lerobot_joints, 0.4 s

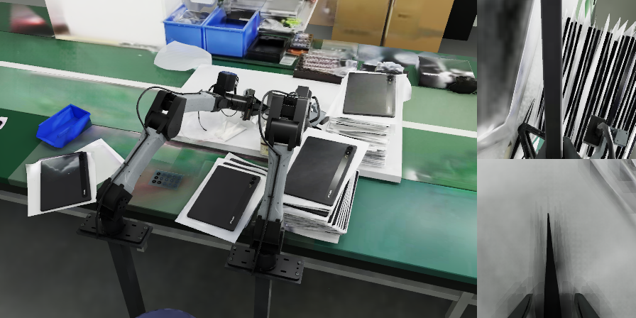R joints 0 123 92 -33 16 26, 508 -275 48, 42 -28 -86, -50 -86 3, 23. L joints -18 153 128 1 54 -81, 588 -102 107, 27 -93 -25, 25 -18 95, 5. Camera -739 -362 1007, 74 21 -64, 27 -96 0
{"right_j1.pos": -0.2, "right_j2.pos": 122.9, "right_j3.pos": 92.0, "right_j4.pos": -33.1, "right_j5.pos": 16.1, "right_j6.pos": 26.2, "right_grip.pos": 23, "left_j1.pos": -18.1, "left_j2.pos": 153.3, "left_j3.pos": 127.7, "left_j4.pos": 1.0, "left_j5.pos": 53.6, "left_j6.pos": -80.6, "left_grip.pos": 5}

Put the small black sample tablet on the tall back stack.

{"right_j1.pos": 0.1, "right_j2.pos": 117.7, "right_j3.pos": 98.5, "right_j4.pos": -43.5, "right_j5.pos": 15.8, "right_j6.pos": 26.8, "right_grip.pos": 24, "left_j1.pos": -18.1, "left_j2.pos": 153.3, "left_j3.pos": 127.7, "left_j4.pos": 1.0, "left_j5.pos": 53.6, "left_j6.pos": -80.6, "left_grip.pos": 0}
